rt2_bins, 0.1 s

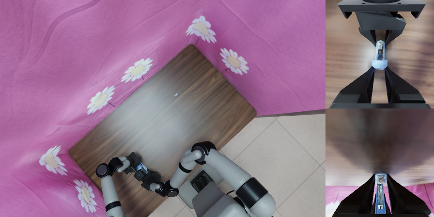R 297 173 13, 53 4 -85, -8 100 0, 29. L 368 176 56, -43 -5 -90, -8 100 -1, 24. Camera 447 -86 1205, 5 -5 -100, -67 -75 0

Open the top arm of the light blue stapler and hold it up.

0 128 128 128 128 128 128 187 131 128 127 128 128 128 194
